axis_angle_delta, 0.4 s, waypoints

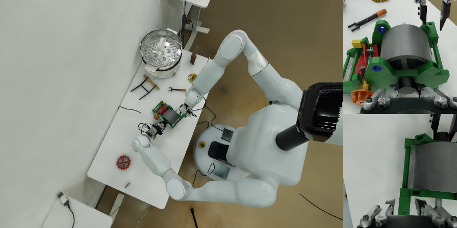R 422 -84 70, 8 24 -97, 96 -30 1, 37. L 527 15 51, -22 -67 -71, -93 37 -7, 28. Camera 390 213 1336, 9 -21 -97, -93 -37 0

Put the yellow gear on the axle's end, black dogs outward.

right position: -1.2 -5.0 1.8; rotation: -0.16 -0.45 -0.88 12.2; gripper: 3.7
left position: 0.0 0.0 0.0; gripper: 0.0
